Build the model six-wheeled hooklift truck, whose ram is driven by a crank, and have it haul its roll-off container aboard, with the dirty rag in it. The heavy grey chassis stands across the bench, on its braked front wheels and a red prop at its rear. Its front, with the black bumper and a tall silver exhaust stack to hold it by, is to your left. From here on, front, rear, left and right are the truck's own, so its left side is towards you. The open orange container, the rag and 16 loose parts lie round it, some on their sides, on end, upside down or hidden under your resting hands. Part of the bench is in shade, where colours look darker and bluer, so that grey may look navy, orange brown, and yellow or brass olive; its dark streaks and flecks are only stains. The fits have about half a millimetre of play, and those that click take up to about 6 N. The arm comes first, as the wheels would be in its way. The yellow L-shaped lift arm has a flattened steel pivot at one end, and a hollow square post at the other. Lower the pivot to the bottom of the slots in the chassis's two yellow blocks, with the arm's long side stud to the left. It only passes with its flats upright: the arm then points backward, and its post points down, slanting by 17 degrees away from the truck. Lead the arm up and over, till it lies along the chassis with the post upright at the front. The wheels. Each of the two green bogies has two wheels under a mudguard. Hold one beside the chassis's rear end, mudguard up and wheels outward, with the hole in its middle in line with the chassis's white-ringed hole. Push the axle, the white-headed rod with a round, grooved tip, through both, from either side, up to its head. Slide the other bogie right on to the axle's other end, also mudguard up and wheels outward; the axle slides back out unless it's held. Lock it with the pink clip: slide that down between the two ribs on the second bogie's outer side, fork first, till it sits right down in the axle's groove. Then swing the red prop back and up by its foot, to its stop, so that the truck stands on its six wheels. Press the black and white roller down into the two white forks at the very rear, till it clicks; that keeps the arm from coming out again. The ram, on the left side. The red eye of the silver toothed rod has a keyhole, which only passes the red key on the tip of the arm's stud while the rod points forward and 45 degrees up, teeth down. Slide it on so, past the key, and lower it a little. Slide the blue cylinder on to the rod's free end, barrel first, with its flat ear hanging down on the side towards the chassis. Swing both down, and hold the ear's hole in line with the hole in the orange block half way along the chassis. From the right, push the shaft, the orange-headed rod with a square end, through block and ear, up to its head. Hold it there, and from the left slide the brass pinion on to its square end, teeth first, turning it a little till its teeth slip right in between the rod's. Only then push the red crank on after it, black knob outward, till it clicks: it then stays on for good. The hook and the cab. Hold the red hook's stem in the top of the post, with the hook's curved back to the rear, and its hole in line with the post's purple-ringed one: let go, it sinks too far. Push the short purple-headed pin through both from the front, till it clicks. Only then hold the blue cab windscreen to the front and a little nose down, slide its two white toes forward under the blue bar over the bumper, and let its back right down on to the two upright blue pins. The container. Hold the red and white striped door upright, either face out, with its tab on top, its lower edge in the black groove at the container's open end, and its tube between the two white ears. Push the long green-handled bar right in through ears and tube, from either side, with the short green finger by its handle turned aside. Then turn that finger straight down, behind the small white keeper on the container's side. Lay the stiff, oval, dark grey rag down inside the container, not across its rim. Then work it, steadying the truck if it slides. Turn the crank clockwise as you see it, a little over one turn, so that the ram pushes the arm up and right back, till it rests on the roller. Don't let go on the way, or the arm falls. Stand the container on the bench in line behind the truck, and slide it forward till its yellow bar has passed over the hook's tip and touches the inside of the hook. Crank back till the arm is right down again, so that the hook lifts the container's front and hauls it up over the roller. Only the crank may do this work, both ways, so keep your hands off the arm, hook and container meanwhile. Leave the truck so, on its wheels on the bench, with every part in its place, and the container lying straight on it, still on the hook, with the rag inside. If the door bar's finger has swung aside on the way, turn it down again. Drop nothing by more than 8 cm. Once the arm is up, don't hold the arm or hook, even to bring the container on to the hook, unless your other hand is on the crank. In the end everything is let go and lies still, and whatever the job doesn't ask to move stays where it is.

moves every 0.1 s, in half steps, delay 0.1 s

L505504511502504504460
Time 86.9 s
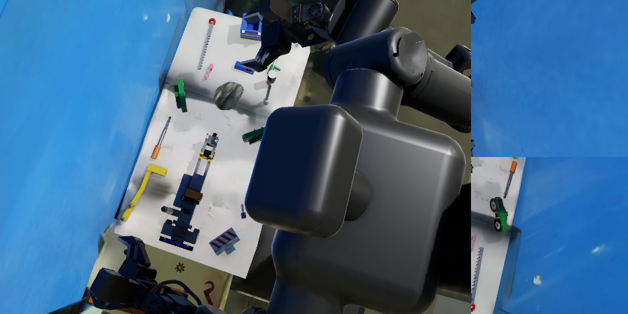C579 R501726362419558505507501600107e617693315 L430722240425554538545500589107e536719187

L510506522504508509460
L521518532505514511460
L526524541507518515460e538454421
L530532556508522518460e527450419
L534538568507526521470
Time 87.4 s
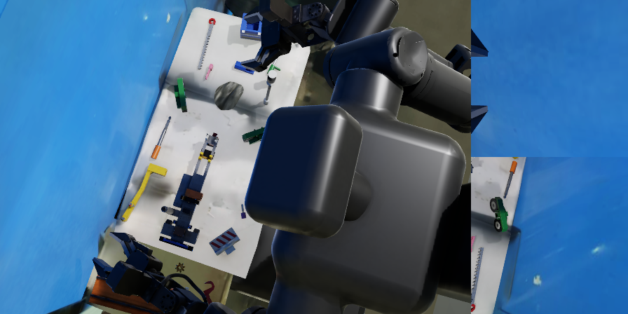C579 R501726362419558505507501600107e617693315 L432722250423538551555502583038e541714177

L534544583508528527486
L530544590509528533500
L525556601488524532500
L513556611467518533500
L506546609453516528500
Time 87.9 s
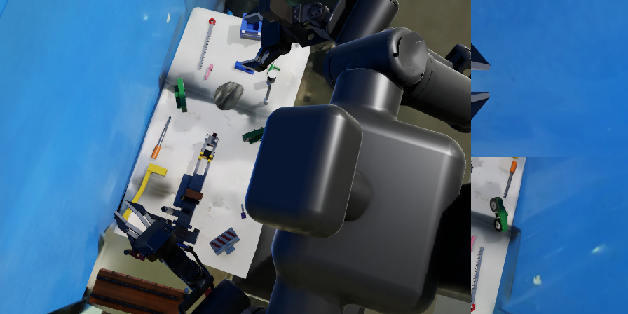C579 R501726362419558505507501600107e617693315 L437733273427520565568527568024e535713175

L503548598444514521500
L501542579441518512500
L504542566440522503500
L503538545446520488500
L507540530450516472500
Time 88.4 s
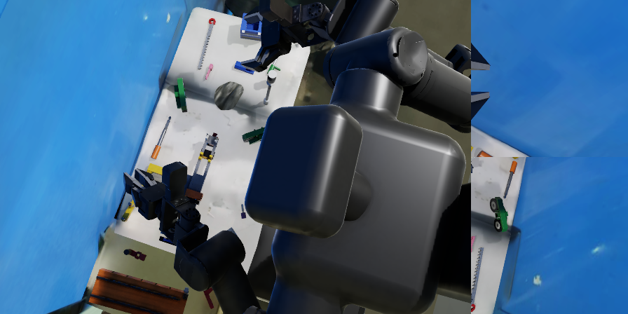C579 R501726362419558505507501600107e617693315 L439749290437552557576558531024e511720187

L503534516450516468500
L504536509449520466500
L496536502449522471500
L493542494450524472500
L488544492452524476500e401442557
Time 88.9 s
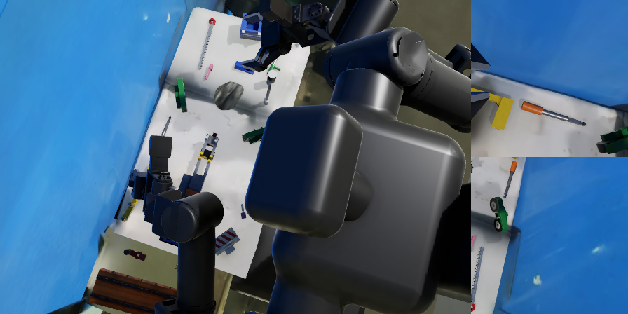C579 R501726362419558505507501600107e617693315 L442761290470590531594534492024e480713202

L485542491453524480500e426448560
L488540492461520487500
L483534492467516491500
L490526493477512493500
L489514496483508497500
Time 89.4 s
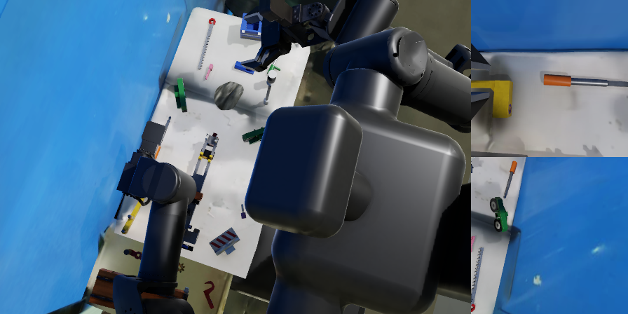C579 R501726362419558505507501600107e617693315 L440771288487599502594513468024e465703214

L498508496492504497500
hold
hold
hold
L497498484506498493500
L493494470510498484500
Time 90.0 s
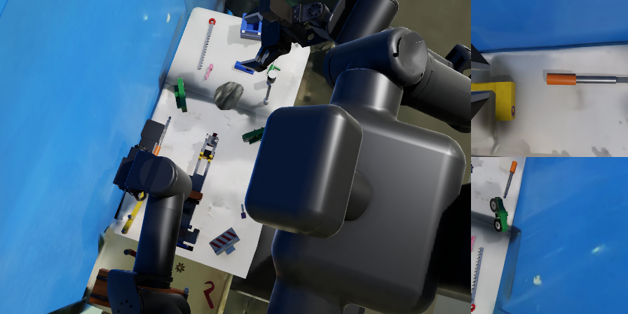C579 R501726362419558505507501600107e617693315 L440772287490599502594510466024e464702213

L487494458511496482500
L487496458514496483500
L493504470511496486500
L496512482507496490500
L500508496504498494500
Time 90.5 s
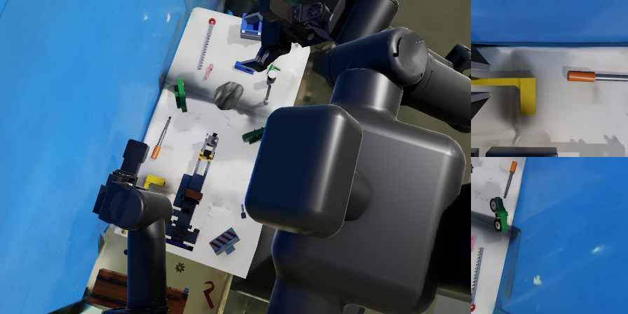C579 R501726362419558505507501600107e617693315 L438772279504599512595500469024e465702202

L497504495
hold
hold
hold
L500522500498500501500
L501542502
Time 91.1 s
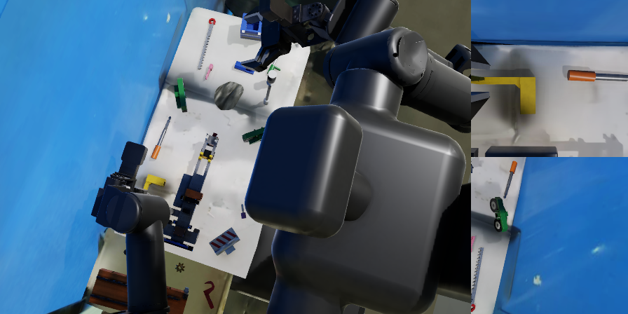C579 R501726362419558505507501600107e617693315 L437774279503599512595500470024e467703202

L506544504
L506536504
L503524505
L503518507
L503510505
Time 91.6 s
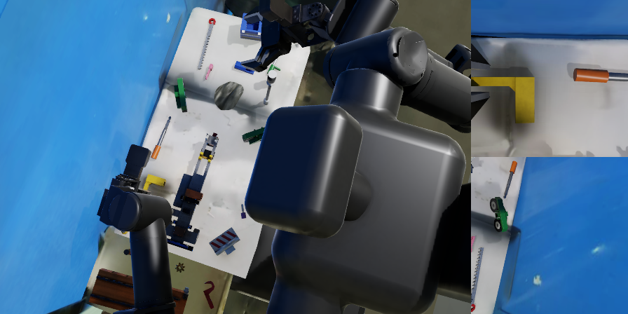C579 R501726362419558505507501600107e617693315 L437782279504599511595500470024e469706203

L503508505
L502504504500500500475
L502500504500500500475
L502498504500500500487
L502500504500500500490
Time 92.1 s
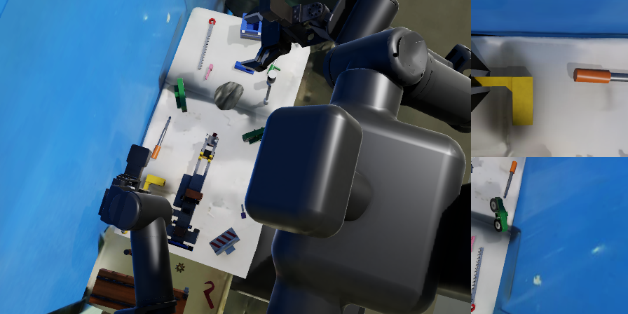C579 R501726362419558505507501600107e617693315 L437783279504599511595500470010e469706204

L502500504500500500490
L502498504500500500490
L503490503
L507480501
L511456499
L514436496
L507456501
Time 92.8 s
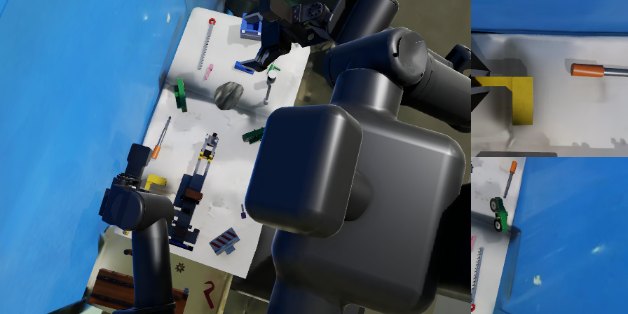C579 R501726362419558505507501600107e617693315 L440776279505599511596499471010e468705203

L499486503
hold
hold
hold
R490500478496490500460 L506488517502496504490
R479502459491480500460 L511478534503492505490
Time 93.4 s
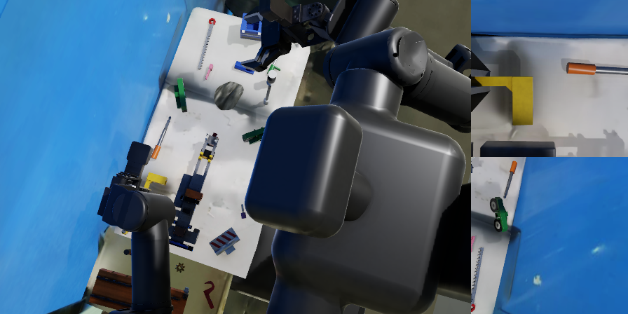C579 R500726360419558502504502600098e616693319 L440773279503599511596500472010e468705202

R466502436487468500460e501492579 L518456562516486506490
R459502420482458499460e492494598 L516440572527480505490
R455504406481450498466 L511426563546476503490
R449504398478448499479 L505420555559474504490
R445504395484446494493 L502426532562474505490
